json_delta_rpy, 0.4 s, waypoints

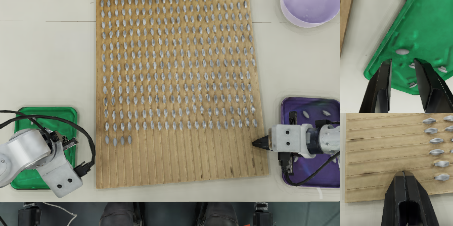R 244 -180 17, 3 72 -69, 100 -1 3, 0. L 229 227 36, 13 8 -99, -53 85 0, 24. Camera 146 12 721, 22 -1 -98, 2 -100 1

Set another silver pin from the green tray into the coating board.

{"right": {"position": {"x": -5.9, "y": -1.1, "z": -8.9}, "rotation": {"roll": -1.0, "pitch": 1.5, "yaw": -0.1}}, "left": {"position": {"x": -0.8, "y": 1.0, "z": -6.9}, "rotation": {"roll": 0.6, "pitch": -0.2, "yaw": -0.1}, "grip": 0.29}}
